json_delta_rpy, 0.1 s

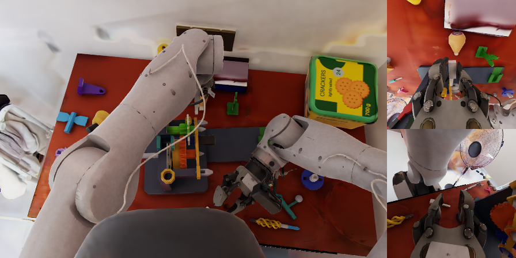R 251 -97 102, -70 67 -25, 55 72 42, 38. L 571 -36 116, 20 0 -98, 2 -100 1, 17. Camera 167 -24 852, 37 0 -93, 0 -100 0

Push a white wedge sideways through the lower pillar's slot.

{"right": {"position": {"x": -4.9, "y": -0.4, "z": -3.5}, "rotation": {"roll": 0.5, "pitch": -3.1, "yaw": 2.6}, "grip": 0.32}, "left": {"position": {"x": -1.1, "y": -0.3, "z": -1.9}, "grip": 0.00}}
